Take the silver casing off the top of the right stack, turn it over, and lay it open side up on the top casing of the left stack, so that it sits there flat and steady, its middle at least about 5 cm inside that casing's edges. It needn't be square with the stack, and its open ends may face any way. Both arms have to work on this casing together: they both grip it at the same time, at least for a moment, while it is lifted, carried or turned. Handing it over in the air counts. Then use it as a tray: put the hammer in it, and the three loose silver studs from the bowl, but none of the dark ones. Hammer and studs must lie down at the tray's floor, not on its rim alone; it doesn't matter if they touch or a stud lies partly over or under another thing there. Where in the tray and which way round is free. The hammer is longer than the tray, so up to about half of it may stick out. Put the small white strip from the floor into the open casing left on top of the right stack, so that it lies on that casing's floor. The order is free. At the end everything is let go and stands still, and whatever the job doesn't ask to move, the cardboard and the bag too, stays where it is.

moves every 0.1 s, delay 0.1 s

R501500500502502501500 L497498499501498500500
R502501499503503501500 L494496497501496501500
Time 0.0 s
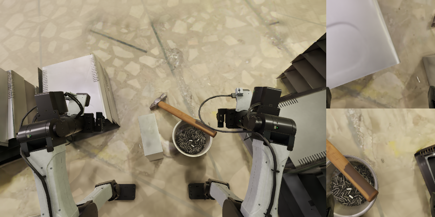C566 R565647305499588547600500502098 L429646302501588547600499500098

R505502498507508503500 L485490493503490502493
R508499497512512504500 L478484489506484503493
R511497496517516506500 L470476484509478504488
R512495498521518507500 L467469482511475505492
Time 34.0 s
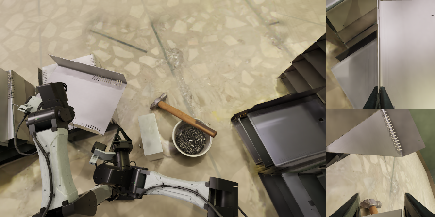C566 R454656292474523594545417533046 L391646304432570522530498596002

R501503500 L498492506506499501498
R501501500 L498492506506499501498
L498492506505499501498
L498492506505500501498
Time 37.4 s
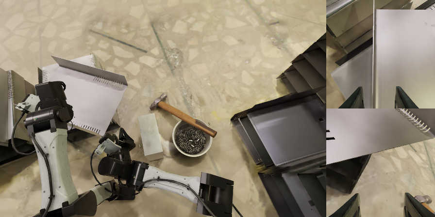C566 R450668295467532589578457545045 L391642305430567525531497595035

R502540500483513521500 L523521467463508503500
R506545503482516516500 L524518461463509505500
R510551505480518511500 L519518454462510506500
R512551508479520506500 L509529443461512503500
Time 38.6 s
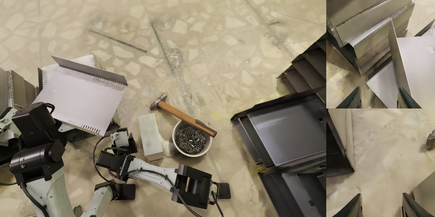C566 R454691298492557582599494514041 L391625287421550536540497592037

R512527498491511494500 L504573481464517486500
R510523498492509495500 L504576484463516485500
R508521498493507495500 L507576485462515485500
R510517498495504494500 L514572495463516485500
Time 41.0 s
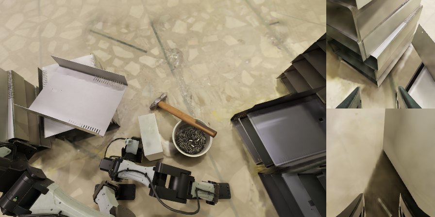C566 R466712290521564574597496476037 L374628272424544547553500585037

R502493500505499500500 L512531494491503490500
R502494500504499499500 L511531494491503490500
R502494499504499499500 L511531494491503490500
R503494499504499498500 L511530494491502490500
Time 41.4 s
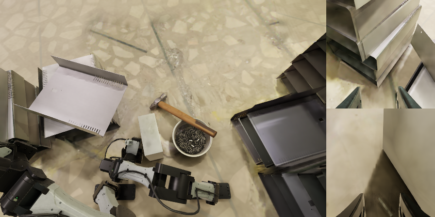C566 R466712290520563575597498475037 L374629272424544548553501585037

R503495499503499498500 L511526494492501490500
R502495499 L510520495494501492500
R501496500 L508515496496500494500
R501496500 L505510497498500495500
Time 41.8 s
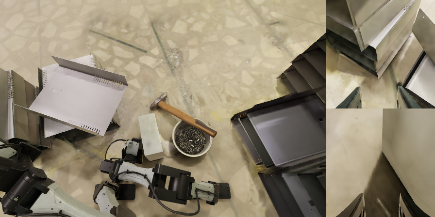C566 R466711290521560577597497476037 L376634271427551546555503584037

R501497500 L503506498499500497500
R501497499 L501503499
R500498499
R500498500
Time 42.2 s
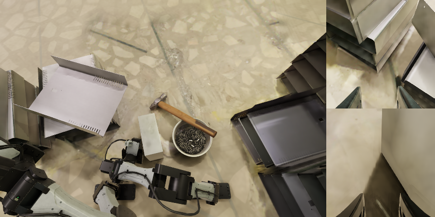C566 R467711290521560577597497476037 L377636270430555545555502583037

hold
hold
hold
hold
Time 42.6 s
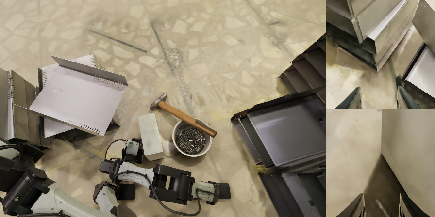C566 R467710290521560577597497476037 L377636270430555545555502583037

L499498501
L499498501
L499498501
L499498501
L499498501
L499498501
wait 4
R499505499500499501500
R499510498501499502500
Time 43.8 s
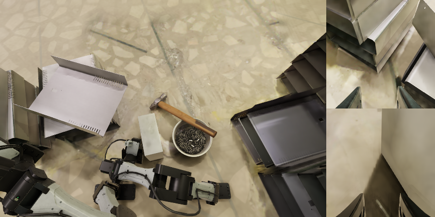C566 R467710290521560577597497476037 L377636270429554545555502583037

R498512498
R496509498
R494509498501498503500
R496511497501498502500
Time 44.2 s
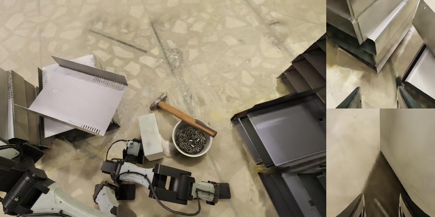C566 R467712290520560578597499476037 L377636270429554545555502583037

R497513497501497501500
R495512497501497502500
R495510498
R495507498
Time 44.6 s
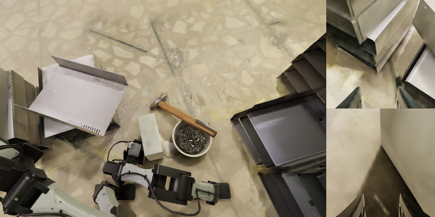C566 R467715290518560578597500478037 L377636270429554545555502583037

R496504499
R497504499
R498504499
R499504498
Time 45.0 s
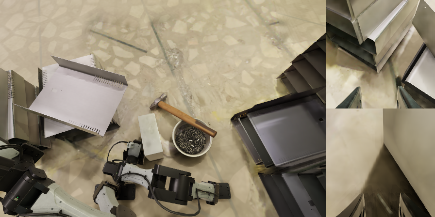C566 R466716290516560578598502478037 L377636270429554545555502583037

R499504498
R500504499
R500503500
R501503501
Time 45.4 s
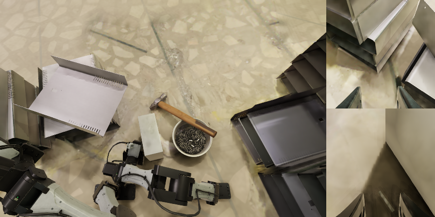C566 R466716289515560579598502479037 L377636270429554545555502583037

R501503501
R501503501
R502503500
R501503500
R501502500
R501501501
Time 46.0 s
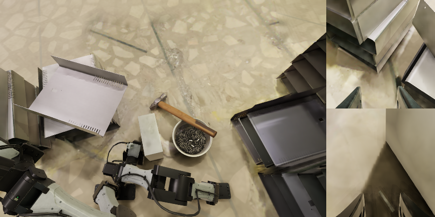C566 R466716289515560579598502480037 L377636270429554545555502583037

R501500500
hold
R501502500500501499500
R502505500500501498500
R502506500
R502506500499500498500
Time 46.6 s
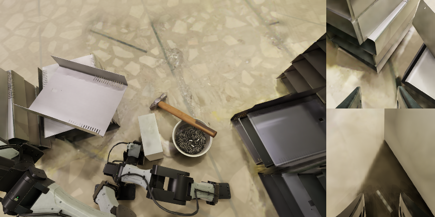C566 R466718289517559579598499480037 L377636270429554545555502583037

R501505500
R501504500499500499500
R502507500499501498500
R502510499
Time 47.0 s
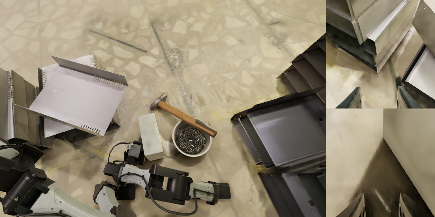C566 R467719289517559579598498480037 L377636270429554545555502583037

R502510499498500498500
R503512497497500497500
R500500500500500500500
hold
